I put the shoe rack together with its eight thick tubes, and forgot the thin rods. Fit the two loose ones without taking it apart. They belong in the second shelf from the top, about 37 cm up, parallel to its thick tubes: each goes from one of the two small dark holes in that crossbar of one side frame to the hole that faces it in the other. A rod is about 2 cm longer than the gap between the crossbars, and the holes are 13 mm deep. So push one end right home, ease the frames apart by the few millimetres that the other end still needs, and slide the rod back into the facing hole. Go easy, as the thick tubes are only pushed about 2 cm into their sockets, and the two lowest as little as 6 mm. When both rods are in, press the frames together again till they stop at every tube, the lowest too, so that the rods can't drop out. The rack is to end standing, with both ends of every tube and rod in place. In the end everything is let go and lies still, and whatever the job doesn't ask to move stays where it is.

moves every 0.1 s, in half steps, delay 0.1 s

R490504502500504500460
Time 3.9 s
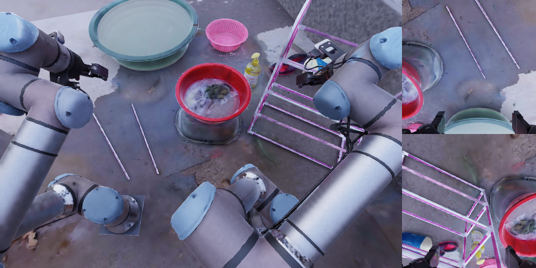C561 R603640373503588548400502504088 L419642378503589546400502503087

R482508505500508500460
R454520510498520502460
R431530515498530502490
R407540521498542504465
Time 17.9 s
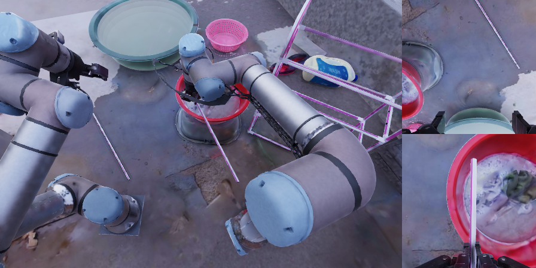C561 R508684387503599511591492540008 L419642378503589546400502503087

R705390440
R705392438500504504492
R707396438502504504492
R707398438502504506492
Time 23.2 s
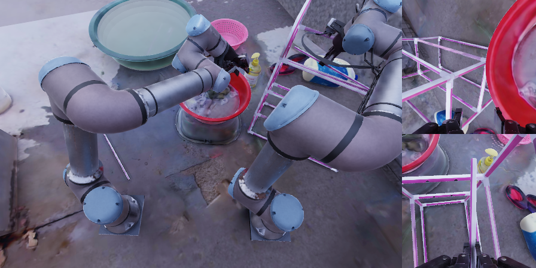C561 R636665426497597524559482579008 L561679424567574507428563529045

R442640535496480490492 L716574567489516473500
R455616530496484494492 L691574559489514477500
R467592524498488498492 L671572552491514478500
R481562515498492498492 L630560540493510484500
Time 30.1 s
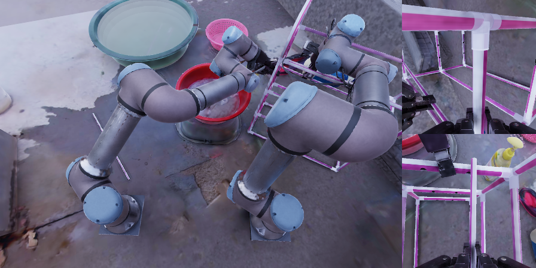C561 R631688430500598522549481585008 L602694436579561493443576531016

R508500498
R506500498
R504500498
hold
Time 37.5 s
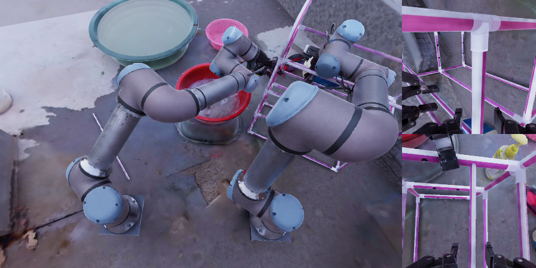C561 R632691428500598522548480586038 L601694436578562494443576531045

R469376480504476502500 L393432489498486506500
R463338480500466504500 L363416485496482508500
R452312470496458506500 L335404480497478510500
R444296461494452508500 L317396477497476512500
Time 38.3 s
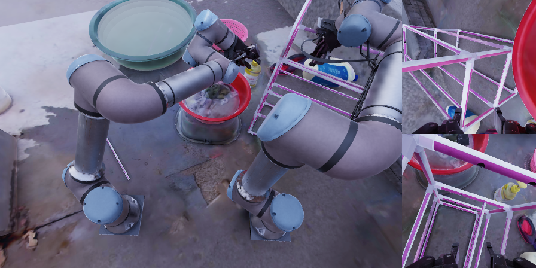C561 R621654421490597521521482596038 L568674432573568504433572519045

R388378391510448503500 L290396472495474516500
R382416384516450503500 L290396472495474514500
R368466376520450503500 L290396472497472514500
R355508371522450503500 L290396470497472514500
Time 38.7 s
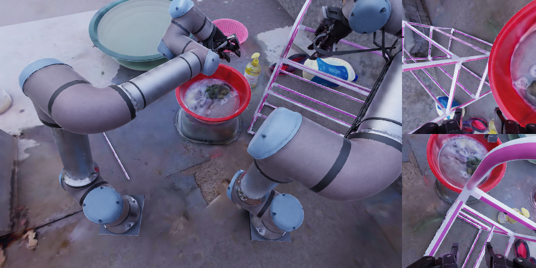C561 R608638408484596521500478598038 L543661429568573510427567510045

R340546380522448501500 L292396470497472514500
R328572390520446499500 L292396470497472516500
R317592409516444497500 L292396470495474516500
R312606423512444495500 L290398470495474516500
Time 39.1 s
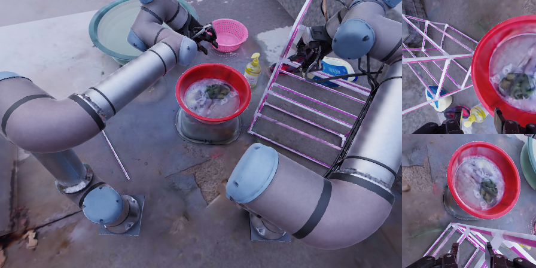C561 R590641394478594526479470593038 L518649426562577517422563501045

R309614437506444492500 L290396470495474514500
R307618448504444492500 L290392470497474514500
R305622454501444490500 L290392470497474514500
R306622458499444488500 L292392470497472514500
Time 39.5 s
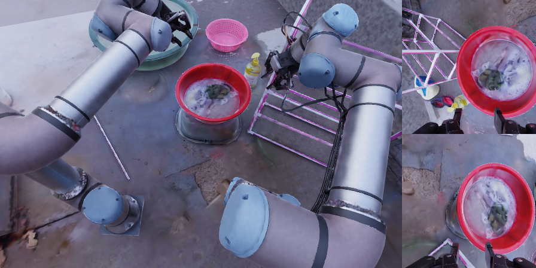C561 R567654386475594524458467585038 L493637423555581521419557490045

R304624462499444488500 L296394470497474514500
R304624464499444488500 L300398470497474514500
R304626466499444488500 L320408473497476514500
R304626466499444488500 L341418476499480512500
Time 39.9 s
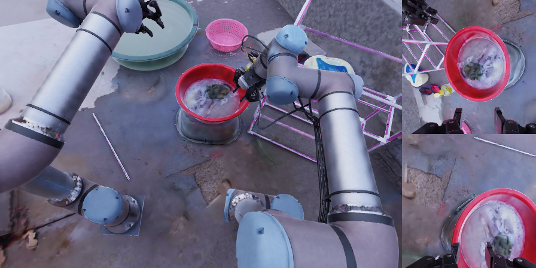C561 R543669382475595518437470572038 L468625420547585525417552480045

R304626466497444488500 L377436480499484510500
R304626466497444488500 L407450485498488506500
R304626466497444488500 L441468491500492504500
R304626468497446486500 L464480494
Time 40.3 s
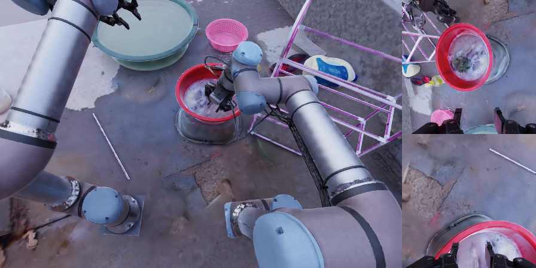C561 R519684379476596511421474555038 L452617418541587528416548474045

R304626468497446486500 L482488497
R304626468497446486500 L490492499
R302624470499444488500 L494494498
R302624470499444488500 L496494498
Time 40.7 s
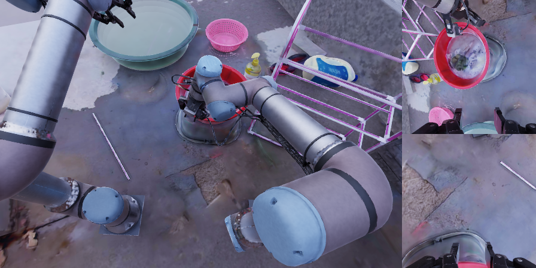C561 R496699375480598505409479536038 L449615417540587528416548473045

R304626470499444488500 L498496498
R304626470497444488500 L498496498
R304626470497444488500
R304626470497444488500
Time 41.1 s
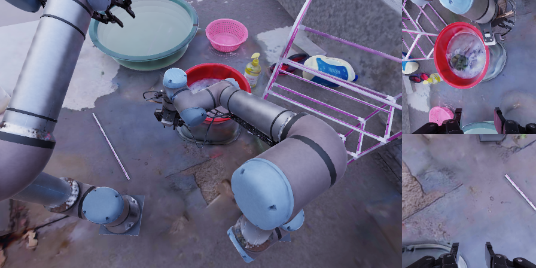C561 R472714372484599500402484514038 L449615417540587529416548473045

R304626470497444488500
R304626470499444488500
R304626470499444486500
R306628470499444486500
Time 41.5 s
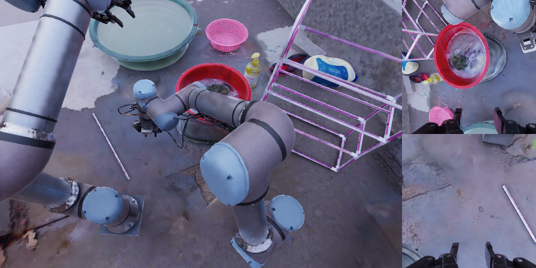C561 R448728369490599496401489491038 L449615417540587529416548473045

R306628470497446486500
R306628470497446486500
R310626471497446488500
R312624471497446488500
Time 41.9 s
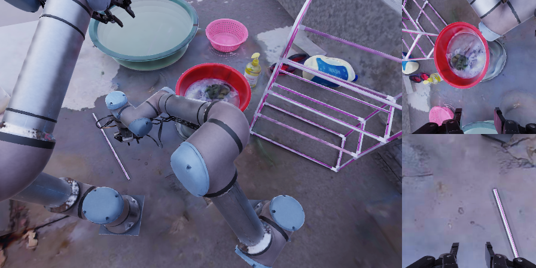C561 R425743366496600494405495469038 L449615417540587529416548473045

R333612474498450490500
R351600475500456490500
R385578480500466492500
R415558484500474494500
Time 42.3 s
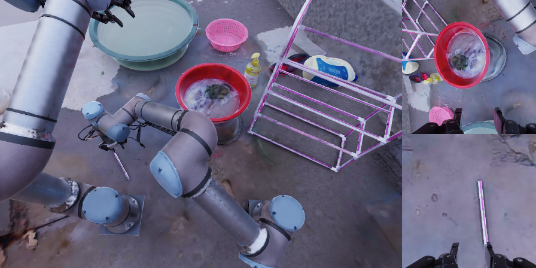C561 R404757363502600493413498450038 L449614417540587529416548473045

R447538489500484496500
R470522494500490498500
R484512497
R494506498
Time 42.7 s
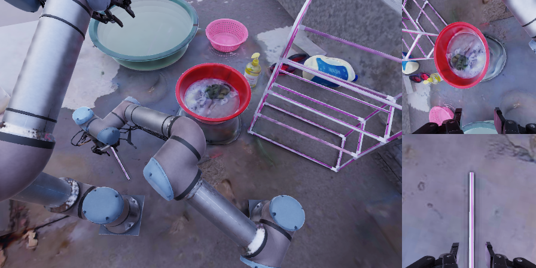C561 R396762361505600493418500443038 L449614417540587529416548473045

R498504500
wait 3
R502512498
R502520498
R506546494
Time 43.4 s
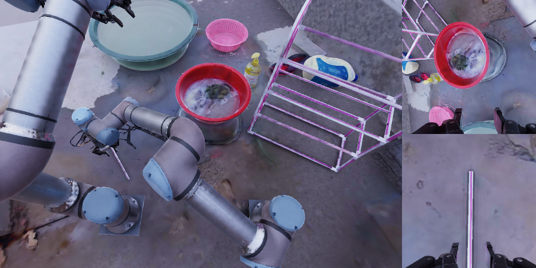C561 R395763361505600493418500442038 L449614417540587529416548473045

R508570492
R509590490
R511602487
R509592490
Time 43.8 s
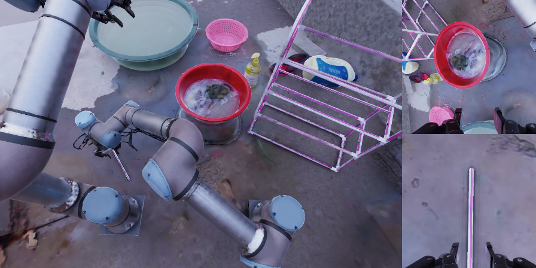C561 R396770361505600493418500442038 L449614417540587529416548473045

R508578492
R506552494
R504532496
R502518498
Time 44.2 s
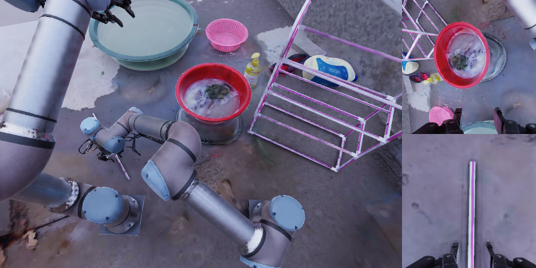C561 R396779360505600493419500442038 L449614417540587529416548473045

R502510498
R502506498
R502504498
hold
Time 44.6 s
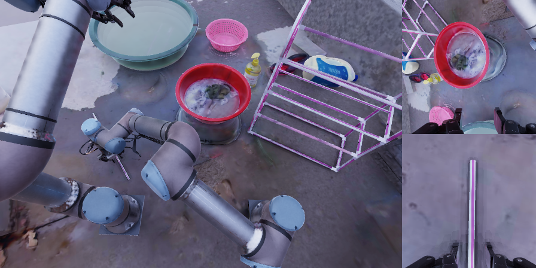C561 R396781359505600493419500442038 L449614417540587529416548473045

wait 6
R500502500
R500504500
R500508500
R500514500
R500516500
R500516500
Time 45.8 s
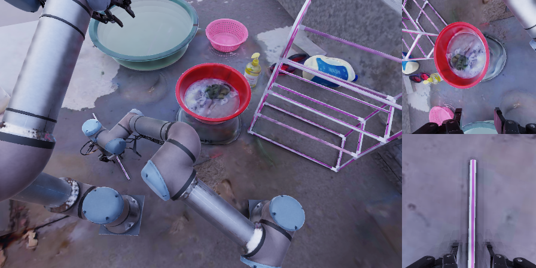C561 R397782359505600493418500442038 L449614417540587529416548473045

R500512500
R500508500
hold
hold
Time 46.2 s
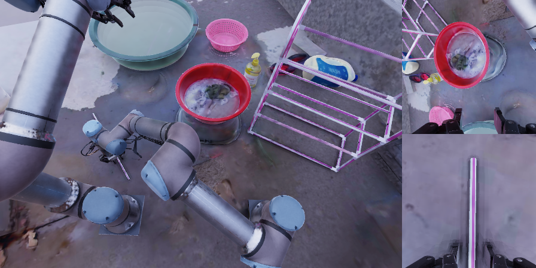C561 R397784359505600493418500442038 L449614417540587529416548473045

R500500500500502500462
R500500500500502500462
R500500500500502500462
hold
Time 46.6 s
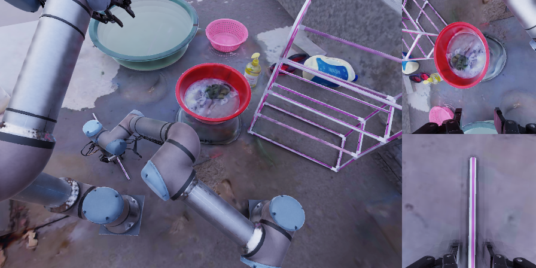C561 R397784359505600493418500443031 L449614417540587529416548473046

R500500500500500500476
R500500500500500500492
R500500500500500500492
R504490500500502500492
R510480500500506498492
R526450497500514498492
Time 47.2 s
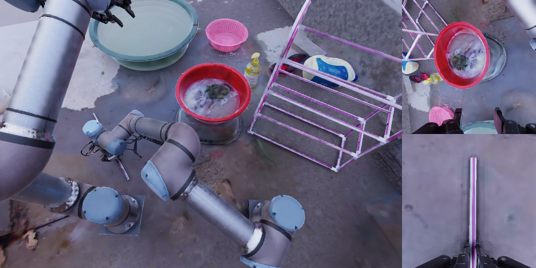C561 R397784359505600493418500443008 L449614417540587529416548473046

R540422496502522498492
R562382495504534500492
R582354494506544500492
R598332493508554500492
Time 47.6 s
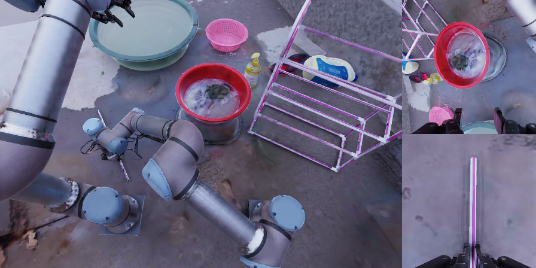C561 R401776358505600493413501450008 L449614417540587529416548473046

R610318491510562500492
R618312490512566501492
R624310490512568501492
R628310488514570501492
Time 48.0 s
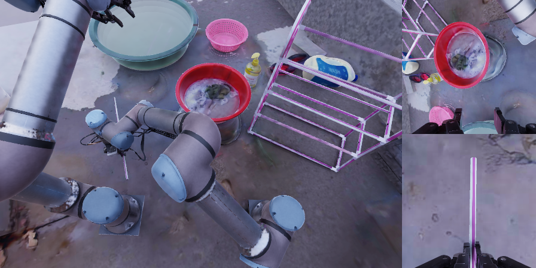C561 R414755357504600495404503473008 L449614417540587529416548473046

R630310488514570501492
R633312485514572501492
R635314485514572501492
R635324485512572503492
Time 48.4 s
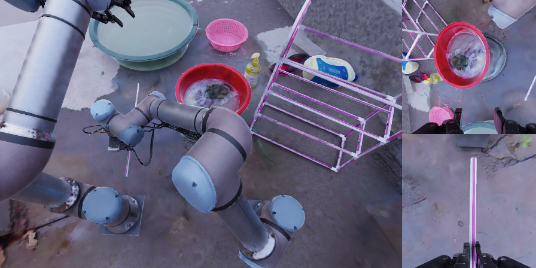C561 R429733355503600500400503502008 L449614417540587529416548473046

R633336485510570503492
R637350483506572506492
R641364483504574506492
R653372482500578508492
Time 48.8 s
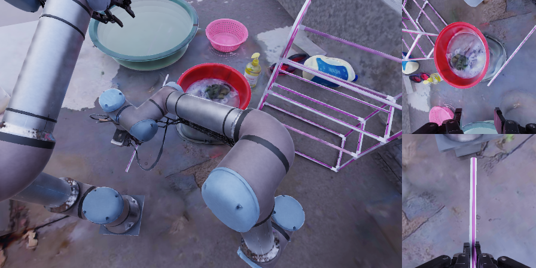C561 R445713353502600504405501532008 L449614417540587529416548473046

R665380480500582510492
R673384479499586510492
R681390479499588512492
R685394483499588512492
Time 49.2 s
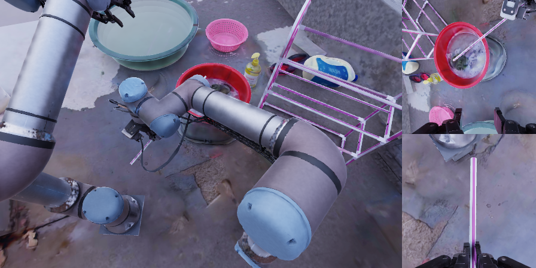C561 R464698351500600503421498562008 L449614417540587529416548473046

R690398487499588512492
R694402496499584512492
R698404504499582512492
R703408512499578510492
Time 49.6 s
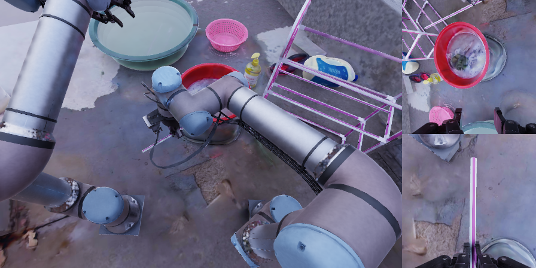C561 R487685350496600503449495586008 L449614417540587529416548473046

R705410516499576510492
R707412520499574510492
R707414522499572510492
R707416524499572510492
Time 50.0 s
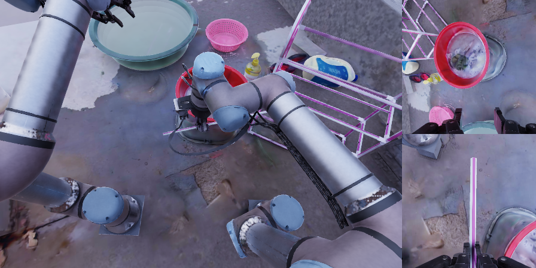C561 R511674352493600504479494598008 L449614417540587529416548473046

R707416524500572510492
R709418524500572510492
R710416526500570510492
R710414526502570510492
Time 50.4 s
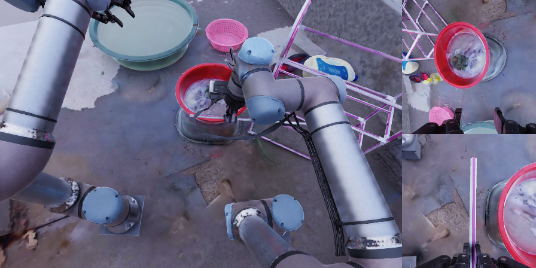C561 R537665356491599506510495599008 L449614417540587529416548473046

R710414526502570510492
R710416526502570508492
R710416526502570508492
R710416528500570508492
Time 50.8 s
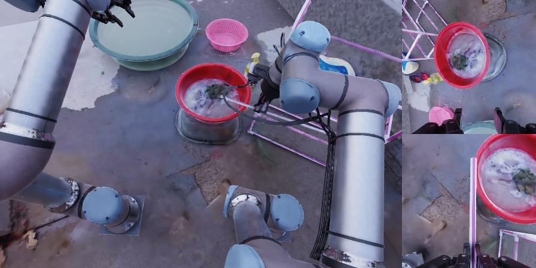C561 R562655359489599510538495592008 L449614417540587529416548473046

R710416528500570508492
R708416532500572508492
R704414536502572508492
R684418541502568506492
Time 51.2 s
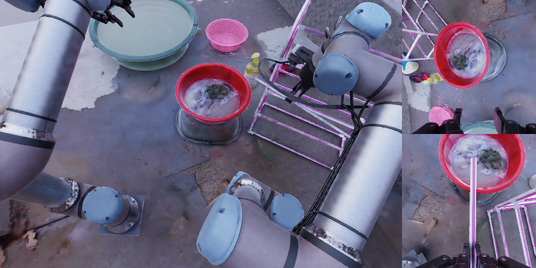C561 R587645363489599513564497577008 L449614417540587529416548473046

R664422544502564506492
R631428552502556506492
R601434559500550506492
R563438567500542504492
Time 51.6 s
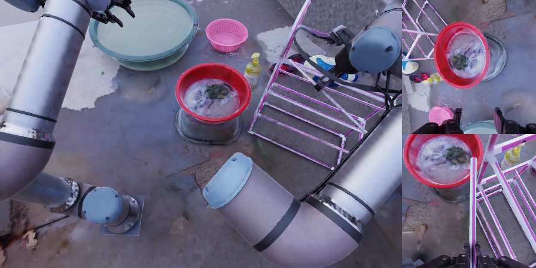C561 R607636369491598517582498557008 L449614417540587529416548473046

R534440574500536504492
R509450568500528502492
R493460558500520502492
R490472541500514502492
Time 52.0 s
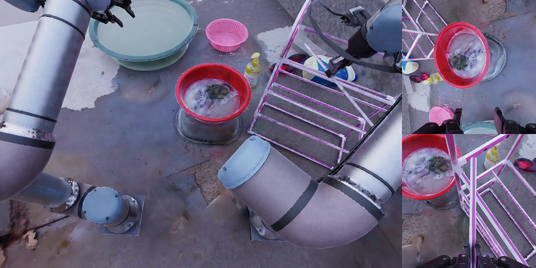C561 R613629377492598518590500543008 L449614417540587529416548473046

R491482526502508500492
R495490514
R498494506
R498496502
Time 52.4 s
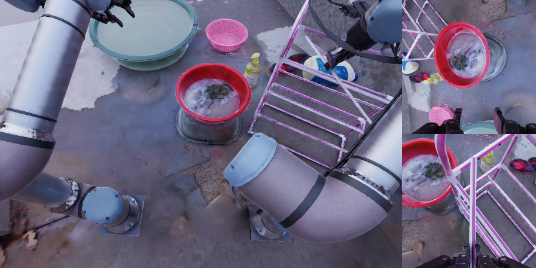C561 R612627381492598519592500539008 L449614417540587529416548473046

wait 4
R500496510500496500492
R503496520500494500492
R511496552498486500492 L510504503
R516496577498478500492 L520510505500502498500
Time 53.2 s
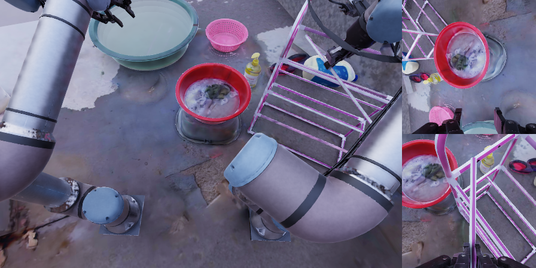C561 R612626382492598519592500540008 L449614417540587529416548473046

R523496609496470498492 L549522512500506496500
R529496631496464498492 L575536516500510494500
R533500645496460498492 L613554524502516492500
R536504652498458500492 L646570531501518490500
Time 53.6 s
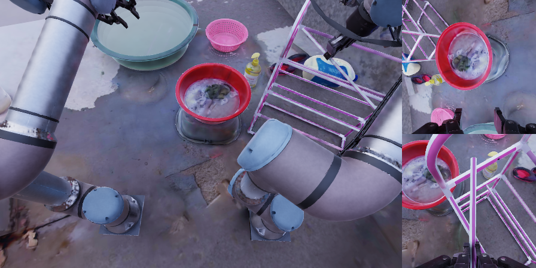C561 R614625394490598517587500549008 L453617418542586528417549474046

R538512650498458500492 L672582537501522488500
R539518646500458502492 L690590541501524486500
R538528626500462504492 L702596542501526484500
R537536608502466506492 L706598542501526484500
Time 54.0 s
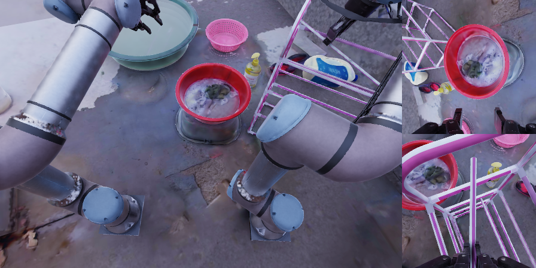C561 R618626412488598514577500564008 L473626423548584525417553482046

R540550582504472508492 L710600542501526484500
R541560560506478510492 L710600542501526484500
R550568536506482510492 L710602542503526484500
R557574515506486510492 L710602542503526484500
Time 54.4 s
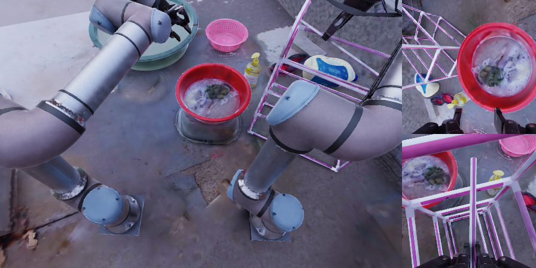C561 R623631423483598514568501573008 L498637428556580520419558491046

R568584491502486506492 L710602542503526484500
R577592470500488504492 L710602542501526484500
R572598460498488500492 L712598541503526484500
R562602455496488496492 L712598541503526484500
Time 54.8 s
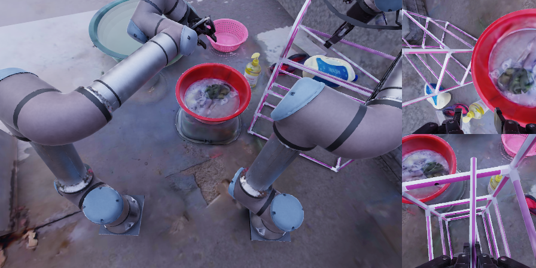C561 R630641423479597514564502577008 L523650434563576514423564501046

R536608460494488492492 L712600539503526484500
R512614465489486489492 L710600540503526484500
R483626477487486487492 L710602538503528484500
R459634484487484487492 L710602536503528484500
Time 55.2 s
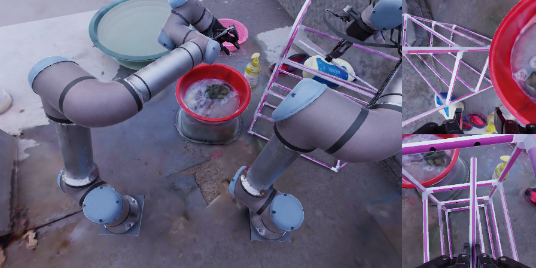C561 R635654418481598511560503580008 L548662439569572508428569509046

R437642491487484487492 L710606530503528484500
R426646494487482489492 L709608524503528484500
R423640492490484491492 L701614508505526486500
R425634492492486494492 L694616494507526486500
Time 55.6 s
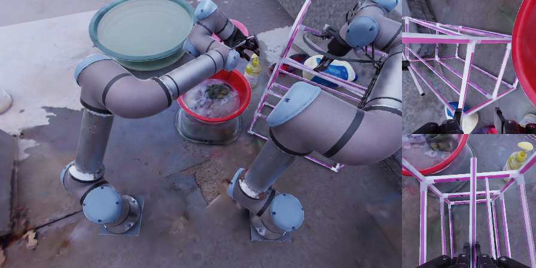C561 R629671417486599504554504584008 L573675443574567500434573518046

R441608491496488496492 L669610478507522488500
R455586490498492498492 L644602465509520490500
R472556493498494500492 L608580465508514492500
R484532495 L579560468506510494500
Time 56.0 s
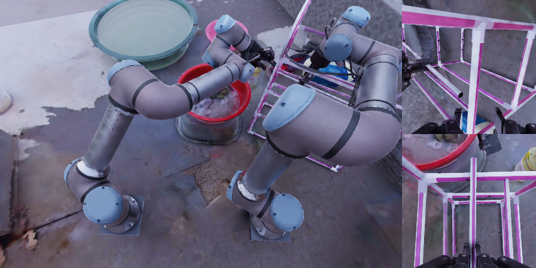C561 R621685416488599501550505586008 L594688441577563495440575527046

R492516496 L549538478504506496500
R496508498 L529522485
R498506498 L516510491
L508504496
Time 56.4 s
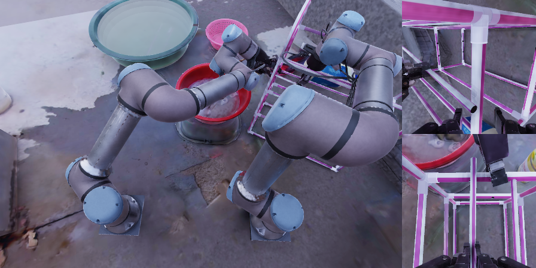C561 R620687415487599501549506587008 L601694438578562494442576530046

L504502498
hold
hold
hold
R506500500 L502500498500500500460
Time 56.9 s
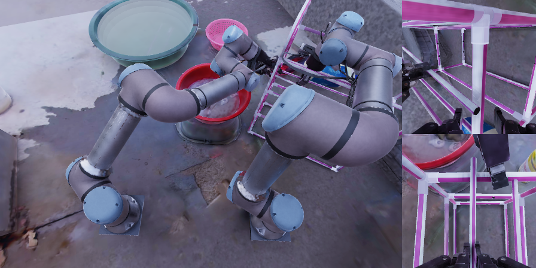C561 R620688415487599501549506587008 L602694438579562494443576530046

R510500498 L502498498500500500460
R514502495 L502498498500500500460
R520502493
R520502491 L500498498500500500463
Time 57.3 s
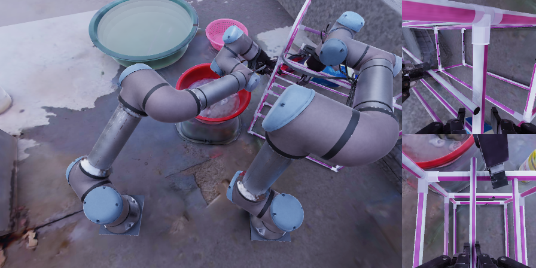C561 R620688415487599501549506587008 L602694437579562494443576530029

R520502491 L500498500500500500479
R516502493 L500498500500500500483
R512500495 L500498500500500500483
R508498498 L500498500500500500483
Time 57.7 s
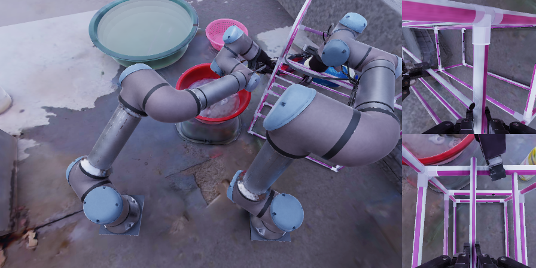C561 R622688414487599501549506587008 L602694437579561494443576530016

R504498498 L500498500
L500498500
L500498500
L500498500
